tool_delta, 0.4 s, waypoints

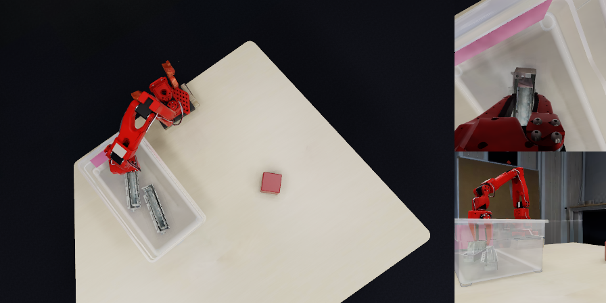R -249 1390 207, -3 100 -5, 98 4 21, 19. Camera 1436, 0 98 18, 100 0 0

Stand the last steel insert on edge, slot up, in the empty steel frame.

R498498505497502500484
